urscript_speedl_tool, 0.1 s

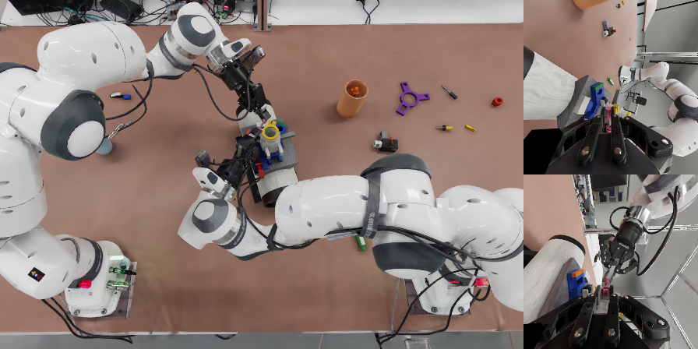R -20 796 424, 48 1 88, 1 -100 0, 19. L 5 794 483, 60 47 -65, 44 -87 -22, 11. Camera 1038, 0 94 35, 100 0 0

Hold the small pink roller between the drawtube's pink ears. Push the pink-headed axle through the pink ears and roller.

speedl(in_tool([0.000, -0.004, -0.002, 0.00, 0.00, 0.00]), a=5) # right
rq_move(254) # right
speedl(in_tool([-0.007, -0.002, 0.004, 0.00, 0.00, 0.00]), a=5) # left
rq_move(254) # left
